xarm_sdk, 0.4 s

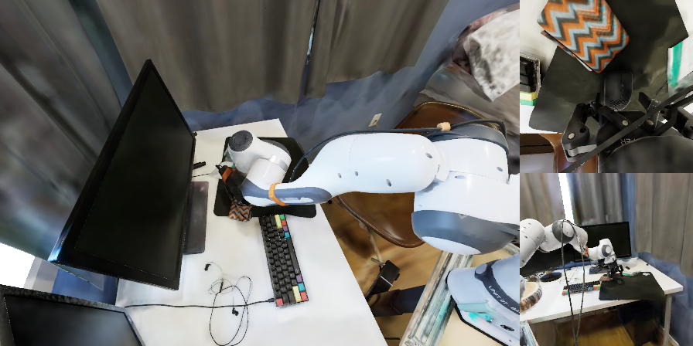R 737 179 27, 10 -26 -96, 98 -17 15, 83. Camera 378 518 746, 43 -43 -79, -71 -71 0
arm.set_servo_cartesian([736.6, 179.1, 27.3, 171.3, 13.5, 78.3])
arm.set_gripper_position(843)

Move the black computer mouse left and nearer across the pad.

arm.set_servo_cartesian([724.9, 198.4, 109.6, 172.3, 14.2, 78.6])
arm.set_gripper_position(849)
